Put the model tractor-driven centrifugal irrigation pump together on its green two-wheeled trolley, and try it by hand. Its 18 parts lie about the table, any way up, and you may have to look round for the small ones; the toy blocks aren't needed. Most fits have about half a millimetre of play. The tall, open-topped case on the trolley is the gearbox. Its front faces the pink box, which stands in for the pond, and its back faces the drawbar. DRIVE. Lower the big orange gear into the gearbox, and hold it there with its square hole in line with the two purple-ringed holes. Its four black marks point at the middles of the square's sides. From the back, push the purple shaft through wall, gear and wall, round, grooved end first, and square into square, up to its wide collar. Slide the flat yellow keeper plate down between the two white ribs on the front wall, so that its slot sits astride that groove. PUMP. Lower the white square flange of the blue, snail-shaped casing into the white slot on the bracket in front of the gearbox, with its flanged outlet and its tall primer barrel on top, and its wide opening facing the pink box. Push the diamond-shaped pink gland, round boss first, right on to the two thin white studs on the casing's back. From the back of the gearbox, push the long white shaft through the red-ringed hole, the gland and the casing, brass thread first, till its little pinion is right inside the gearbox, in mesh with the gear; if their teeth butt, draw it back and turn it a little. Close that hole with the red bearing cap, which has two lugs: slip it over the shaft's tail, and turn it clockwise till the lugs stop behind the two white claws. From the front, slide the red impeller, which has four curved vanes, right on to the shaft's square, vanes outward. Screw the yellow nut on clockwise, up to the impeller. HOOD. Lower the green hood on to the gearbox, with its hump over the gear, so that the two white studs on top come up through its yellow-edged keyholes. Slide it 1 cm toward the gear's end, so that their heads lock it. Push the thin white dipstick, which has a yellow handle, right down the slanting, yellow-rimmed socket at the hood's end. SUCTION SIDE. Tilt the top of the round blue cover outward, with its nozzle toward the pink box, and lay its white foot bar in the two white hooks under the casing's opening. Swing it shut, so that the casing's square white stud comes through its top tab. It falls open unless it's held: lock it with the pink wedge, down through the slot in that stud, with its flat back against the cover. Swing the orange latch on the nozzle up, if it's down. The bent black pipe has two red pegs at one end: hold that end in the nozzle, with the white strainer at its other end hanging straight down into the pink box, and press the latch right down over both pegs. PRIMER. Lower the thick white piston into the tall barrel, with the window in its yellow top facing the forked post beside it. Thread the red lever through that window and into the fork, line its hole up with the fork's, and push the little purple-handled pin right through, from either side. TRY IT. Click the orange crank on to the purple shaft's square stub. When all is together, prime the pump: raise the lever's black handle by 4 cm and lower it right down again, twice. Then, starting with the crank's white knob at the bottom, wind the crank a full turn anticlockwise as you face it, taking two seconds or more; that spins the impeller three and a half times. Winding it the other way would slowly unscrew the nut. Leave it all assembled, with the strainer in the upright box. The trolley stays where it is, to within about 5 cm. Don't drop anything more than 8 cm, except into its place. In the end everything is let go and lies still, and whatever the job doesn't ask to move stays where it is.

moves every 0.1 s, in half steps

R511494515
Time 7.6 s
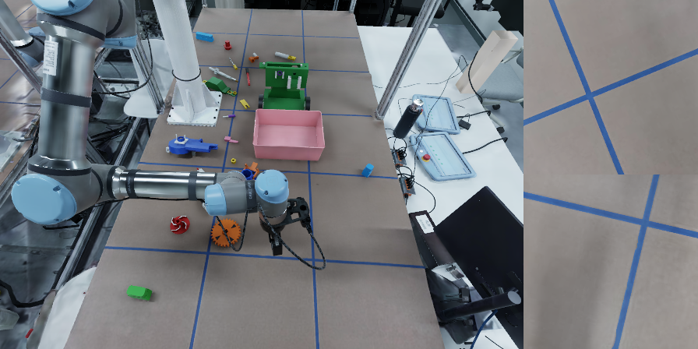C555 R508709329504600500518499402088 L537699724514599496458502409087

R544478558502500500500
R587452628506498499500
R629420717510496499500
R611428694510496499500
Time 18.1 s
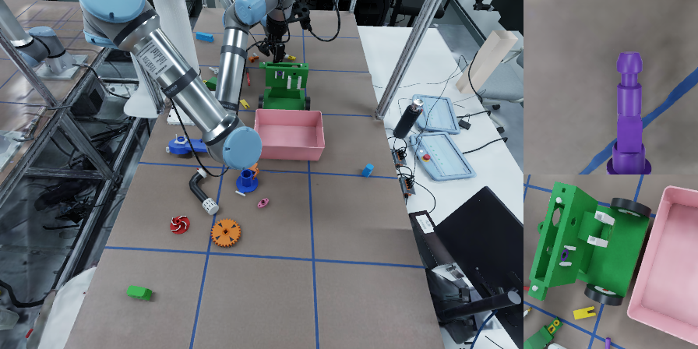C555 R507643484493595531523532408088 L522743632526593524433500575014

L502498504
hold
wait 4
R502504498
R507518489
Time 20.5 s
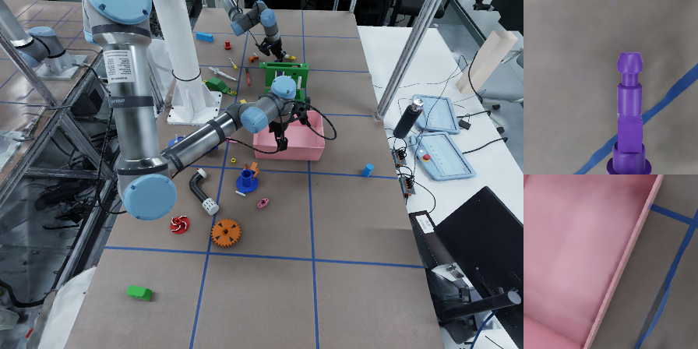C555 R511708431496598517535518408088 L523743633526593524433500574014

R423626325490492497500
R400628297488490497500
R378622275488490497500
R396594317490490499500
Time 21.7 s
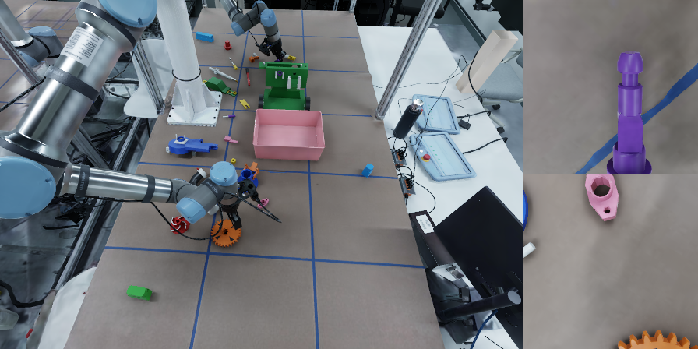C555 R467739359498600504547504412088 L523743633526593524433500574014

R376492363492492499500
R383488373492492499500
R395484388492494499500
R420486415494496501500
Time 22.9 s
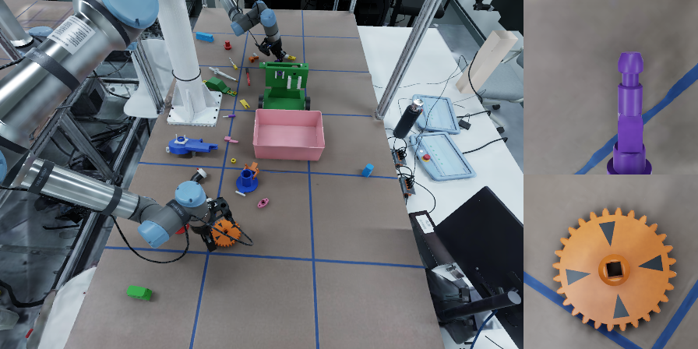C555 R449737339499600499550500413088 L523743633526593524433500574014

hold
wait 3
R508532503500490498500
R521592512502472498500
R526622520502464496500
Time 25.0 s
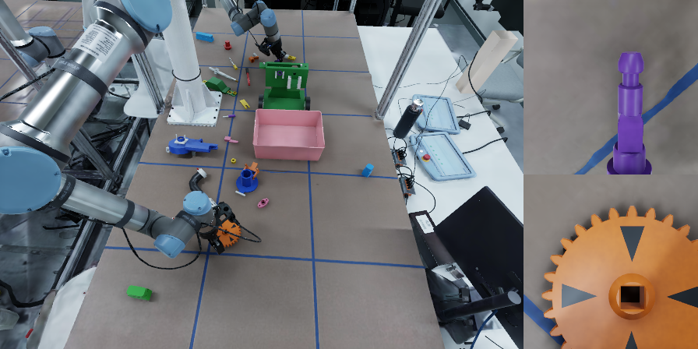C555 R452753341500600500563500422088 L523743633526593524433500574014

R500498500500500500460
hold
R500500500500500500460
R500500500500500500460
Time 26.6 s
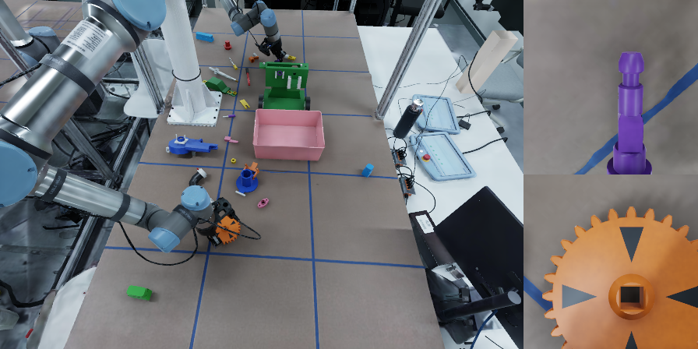C555 R452745341500600500563500422053 L523743633526593524433500574014

hold
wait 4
R504502504
R511502513500502502490
R523502530500506504490
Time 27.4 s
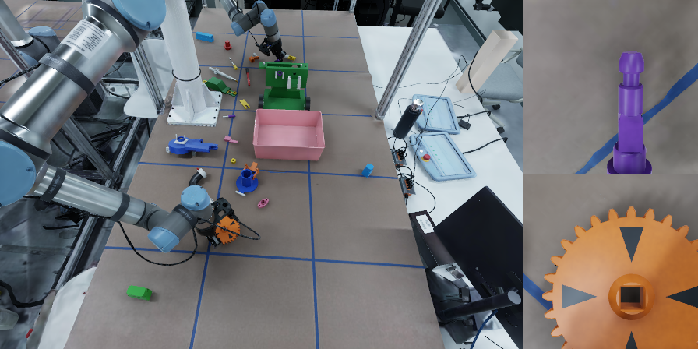C555 R452745341500600500562500422053 L523743633526593524433500574014

R541500552503512508490
R559496575505516510490
R575488595505522514490
R591476612508528515490
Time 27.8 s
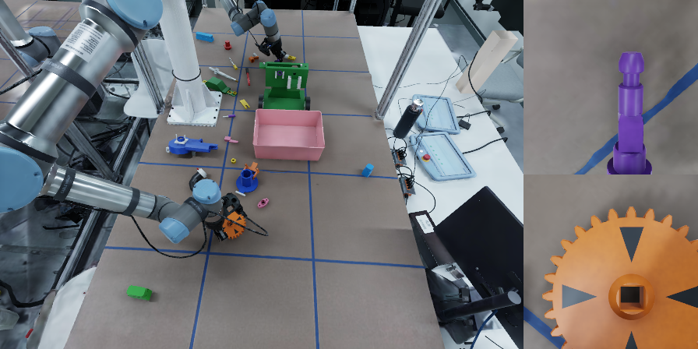C555 R457745349496600501557503418053 L523743633526593524433500574014

R605460629510532517490
R614440642512536517490
R621418651514538519490
R626394657516540519490
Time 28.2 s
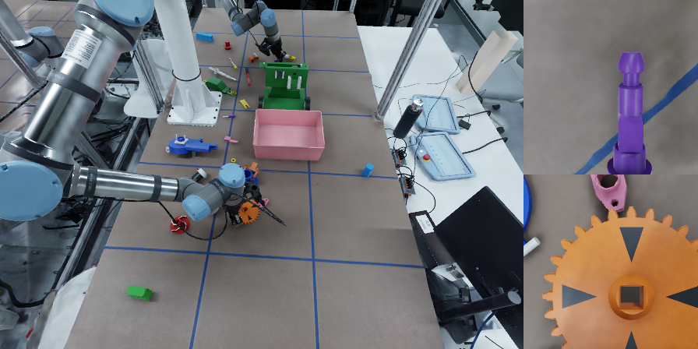C555 R470739364489599506544511411053 L523743633526593524433500574014

R626372659518542518490
R622350659520544518490
R615334656522544516490
R607322650524544516490
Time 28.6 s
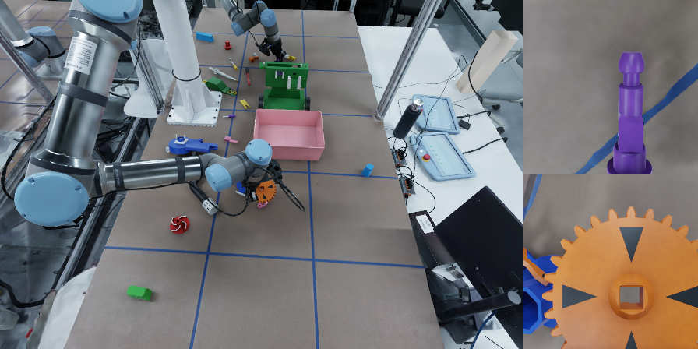C555 R483725381483597515529519406053 L523743633526593524433500574014

R596314641523542514490
R585314630523540512490
R572320618523536510490
R558334603521532508490
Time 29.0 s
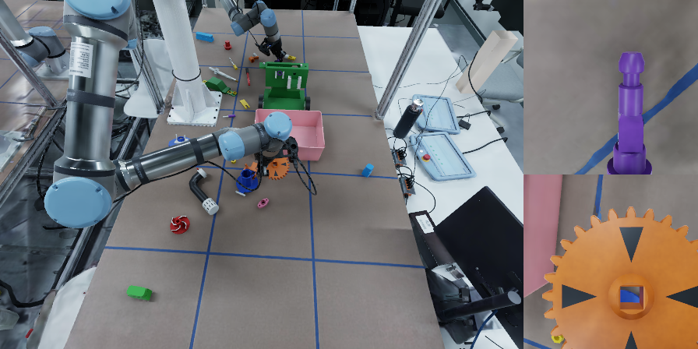C555 R495701399481594529509531405053 L523743633526593524433500574014

R546354586519528506490
R535380569517522504490
R525410550512516503490
R515442533508510501490
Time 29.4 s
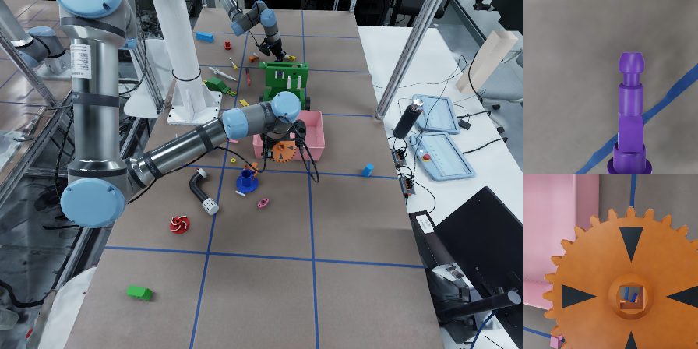C555 R500686408482591537498537407053 L523743633526593524433500574014

R510464519504506502490
R505480512
R505488506
R502494504
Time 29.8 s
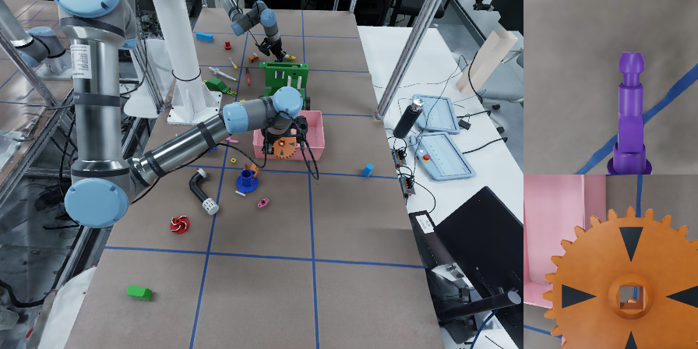C555 R500683409482591538496538408053 L523743633526593524433500574014

R502496504
R502496502
hold
hold
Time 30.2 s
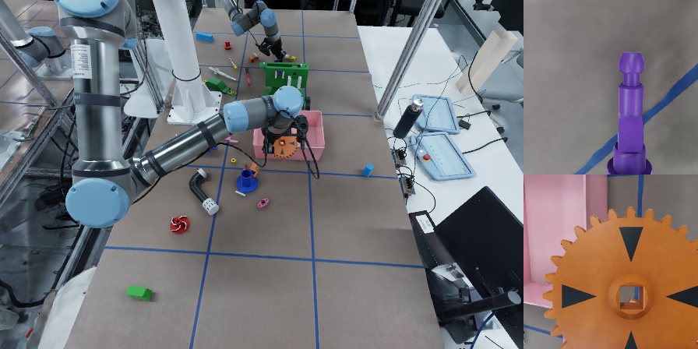C555 R501683409483591538496538408053 L523743633526593524433500574014

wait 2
R499502506502500502490
R494502525507502507490
R487500553511504515490
R480498588519506528490
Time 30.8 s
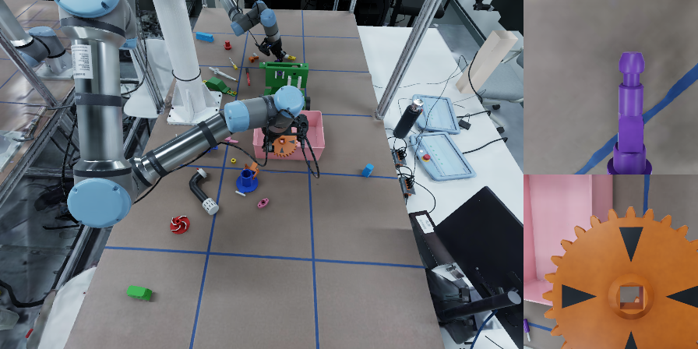C555 R500682411482590540496540408053 L523743633526593524433500574014

R474494625528510540490
R469486662535514551490
R469474696540520560490
R472462728545524570490
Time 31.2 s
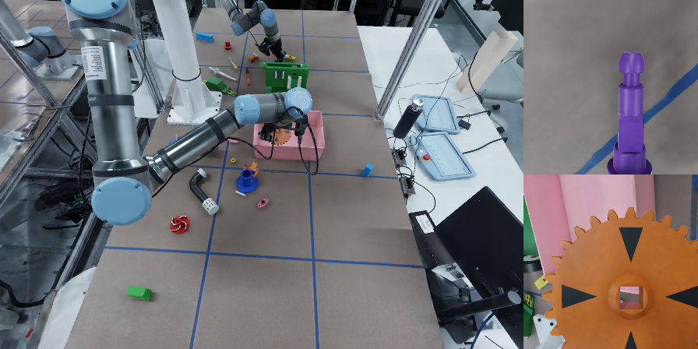C555 R497681430467578554482550416053 L523743633526593524433500574014

R478448753547530576490
R487456700536526561490
R496448713536530565490
R508442726537536567490
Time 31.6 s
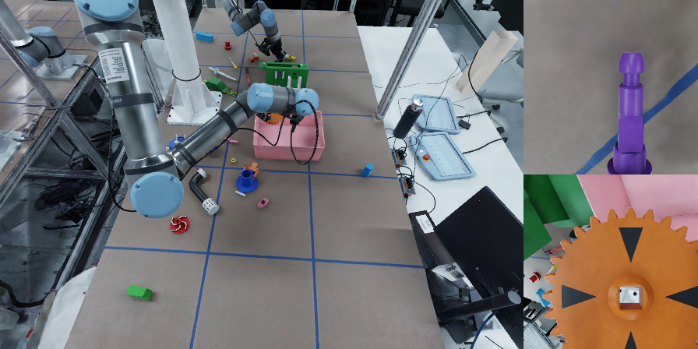C555 R495674457455556570457556429053 L523743633526593524433500574014

R523434755539542575490
R522446705530536559490
R535446718530540563490
R548448724528546566490
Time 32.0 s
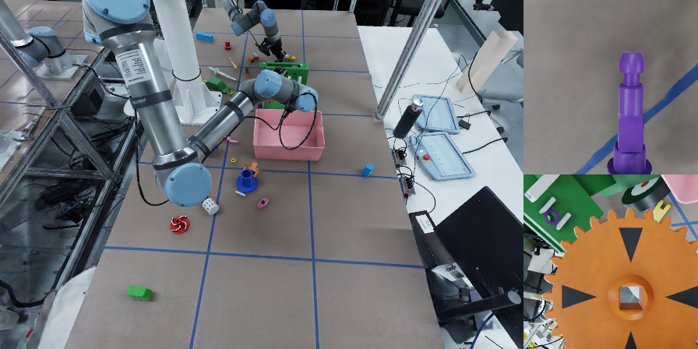C555 R497667485456532584433550445053 L523743633526593524433500574014

R559452741527552570490
R570458750525558572490
R578468746521562570490
R578482730516562567490
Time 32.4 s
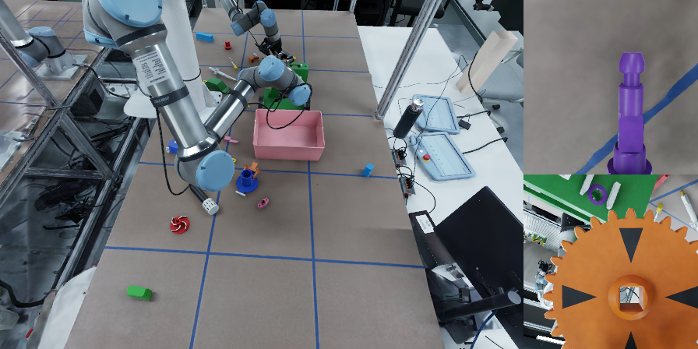C555 R504661510467513594413534465053 L523743633526593524433500574014

R576494708514560561490
R568504682509556553490
R559512655506552546490
R548516628502544538490
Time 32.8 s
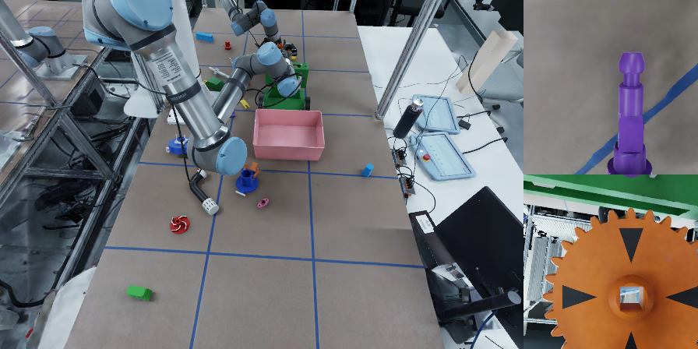C555 R513660535490502599401512490053 L523743633526593524433500574014

R536518599501536530490
R525516570500526520490
R514512545499516512490
R506510525499508508490
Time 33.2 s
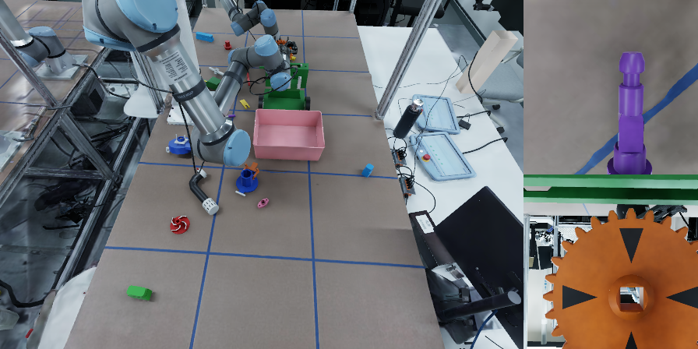C555 R518661546505501600400501505053 L523743633526593524433500574014

R501508514498504504490
R499506508
R498506504
R498504502
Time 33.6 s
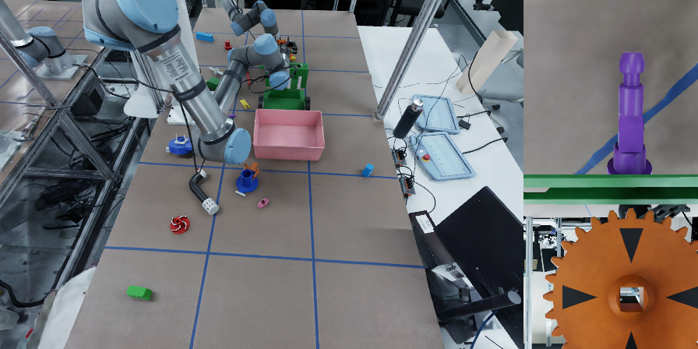C555 R518662547506501600400500506053 L523743633526593524433500574014

R498504502
hold
hold
hold
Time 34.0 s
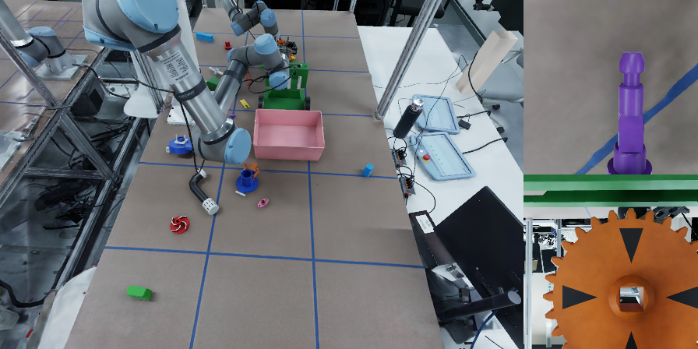C555 R518662548506502600400499506053 L523743633526593524433500574014

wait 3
R502498498502500500490
R502496496
R502510496
R502524496
R502526496
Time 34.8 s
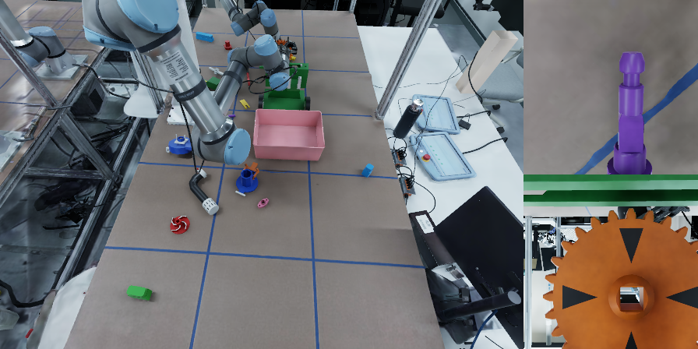C555 R518662548506501600400499506053 L523743633526593524433500574014

R502534498
R500540498
R500534498
R500538498
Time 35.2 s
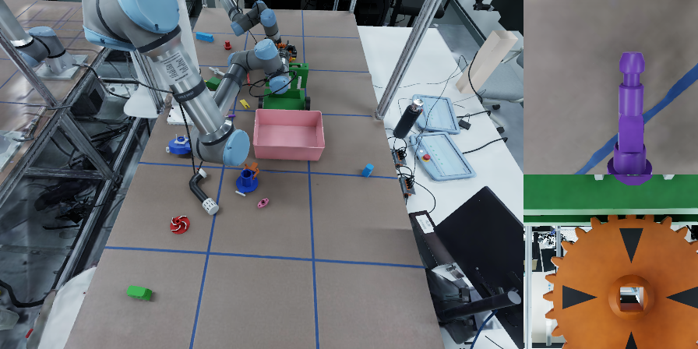C555 R518666548506501600400499506053 L523743633526593524433500574014

R500542498
R500536498
R500538498
R500540498
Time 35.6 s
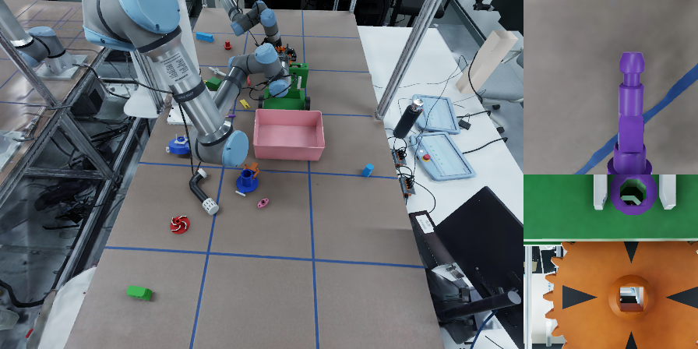C555 R518670548506501600400499506053 L523743633526593524433500574014

R500536498
R500534498
R500534498
R500534498
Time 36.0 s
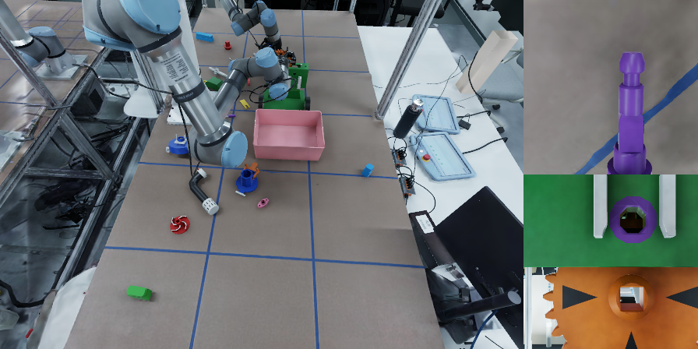C555 R518674548506501600400499506053 L523743633526593524433500574014

R502532498
R502526498
R500524498
R500526498
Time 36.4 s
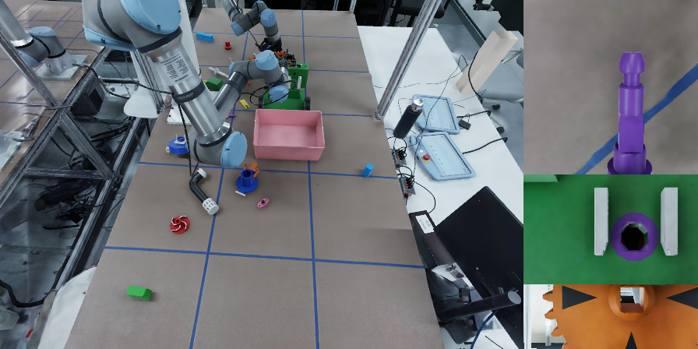C555 R518676548506500600400500506053 L523743633526593524433500574014

R500530496
R499534494
R500528496
R500522496
